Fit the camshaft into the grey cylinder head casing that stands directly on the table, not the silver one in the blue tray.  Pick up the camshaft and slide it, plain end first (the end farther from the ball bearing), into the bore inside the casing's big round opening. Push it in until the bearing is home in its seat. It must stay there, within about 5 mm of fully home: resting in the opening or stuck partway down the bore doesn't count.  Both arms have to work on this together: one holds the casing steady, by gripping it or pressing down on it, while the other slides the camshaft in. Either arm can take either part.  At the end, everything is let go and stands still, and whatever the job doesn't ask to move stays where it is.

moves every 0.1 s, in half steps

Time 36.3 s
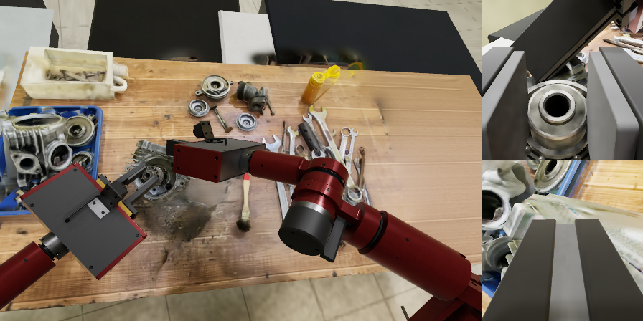C561 R491623315421550536561562550000e599591246 L484618299562518576574520435019e439621179

R500504500
R502504500
R502504500
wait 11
L501510504
L502520508
L502524510
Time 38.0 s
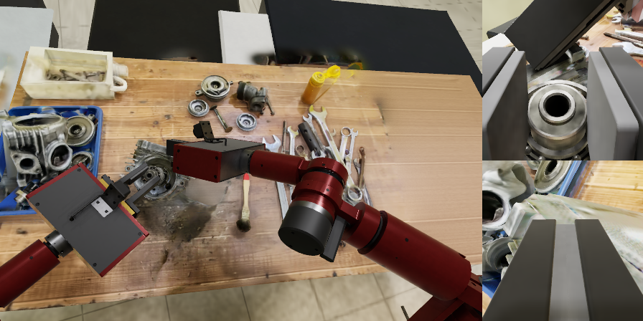C561 R491623315421549536561562550000e599591246 L485620300562518576574519435019e438621179

L502522508
L499520506
L499518506
L501516506
L501510504
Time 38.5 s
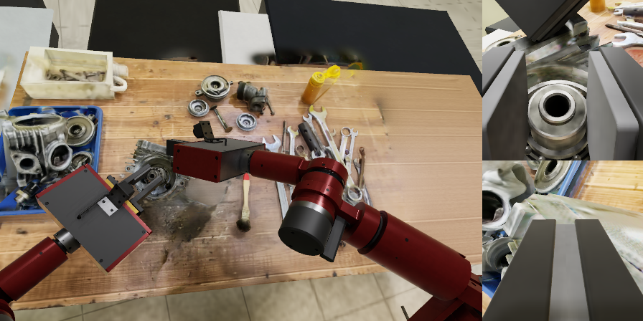C561 R491623315421549536561562550000e599591246 L485625302562518576574519435019e436621181

Re492508492 L501510504
Re492508492 L501512504
L501512504
L501510504
L499508504
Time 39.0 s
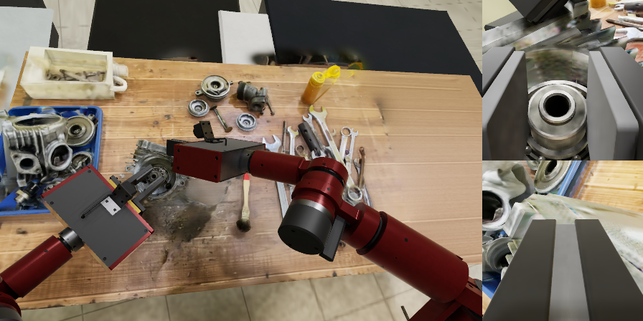C561 R491623315421549536561562550000e598592245 L486628303562518576574519435018e435620181

L499508504
L500508502
L500506502
L500506502
L500506502
